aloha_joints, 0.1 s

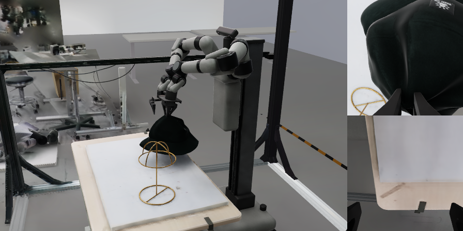R joints -54 74 -75 -142 -7 58 -57, 306 -180 193, 2 0 -100, 100 0 2, 89. L joints -80 47 -79 -125 46 70 -20, 361 83 266, 19 -3 -98, -97 -18 -18, 11. Camera 906 1706 891, -32 -88 -34, -94 34 0
[-1.395, 0.821, -1.380, -2.190, 0.800, 1.222, -0.344, 0.12, -0.943, 1.289, -1.301, -2.480, -0.118, 1.013, -0.990, 0.99]

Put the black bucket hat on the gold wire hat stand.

[-1.483, 0.909, -1.359, -2.178, 0.765, 1.193, -0.486, 0.00, -0.943, 1.289, -1.301, -2.480, -0.118, 1.013, -0.990, 0.99]
